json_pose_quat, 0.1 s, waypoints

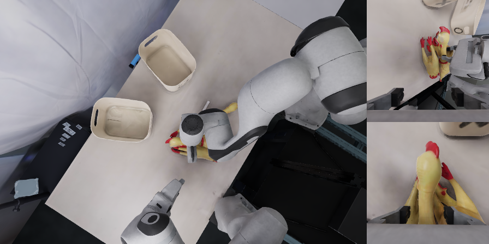R 333 129 100, -11 14 -98, 59 -79 -18, 55. L 270 317 171, -21 -72 -66, 15 -69 71, 78. Camera 363 153 1092, 4 -8 -100, -84 -54 1
{"right": {"position": [0.333, 0.129, 0.100], "rotation": [0.084, -0.945, -0.314, 0.028], "gripper": 0.055}, "left": {"position": [0.270, 0.317, 0.171], "rotation": [0.391, 0.911, 0.028, -0.126], "gripper": 0.078}}

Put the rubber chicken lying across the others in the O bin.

{"right": {"position": [0.332, 0.131, 0.086], "rotation": [0.084, -0.946, -0.312, 0.026], "gripper": 0.013}, "left": {"position": [0.271, 0.317, 0.171], "rotation": [0.388, 0.913, 0.027, -0.124]}}
